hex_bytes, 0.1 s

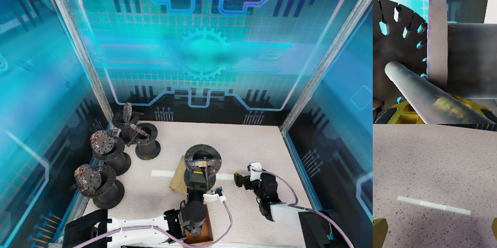R 315 811 420, -12 46 88, 99 -6 16, 93. L 51 622 318, 12 1 99, -1 100 -1, 13. Camera 895, 1 73 68, 100 -1 0

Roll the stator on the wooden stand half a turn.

8008008008008008000007F081380280B8947FFFFF
